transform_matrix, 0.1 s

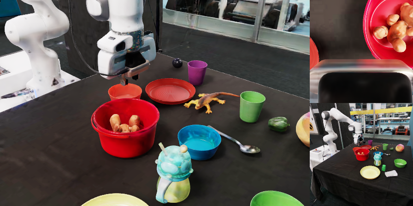R 531 -28 147, 0 1 -100, 0 -100 -1, 34. Camera 1103 -588 530, -56 66 -51, 76 65 1
matrix: 1.000 -0.001 -0.001 0.531 -0.001 -1.000 0.008 -0.028 -0.001 -0.008 -1.000 0.147; gripper: 0.034

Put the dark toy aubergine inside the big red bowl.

matrix: 1.000 -0.004 -0.001 0.510 -0.004 -1.000 0.002 0.033 -0.001 -0.002 -1.000 0.140; gripper: 0.035
